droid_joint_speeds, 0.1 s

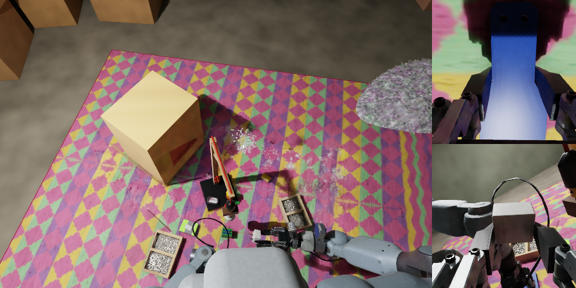R joints -18 16 -77 100 76 36 -52, 236 -98 355, 12 99 -3, 90 -12 -43, 38. L joints 77 -68 9 -99 69 26 70, 159 81 21, -3 -8 -100, -97 23 1, 42. Camera 42 43 1476, 48 0 -88, -3 -100 -2

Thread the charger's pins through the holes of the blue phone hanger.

[0.05, 0.24, 0.04, -0.01, -0.04, -0.12, 0.23, 1.00, 0.01, 0.11, 0.01, -0.45, 0.11, 0.17, 0.39, 1.00]
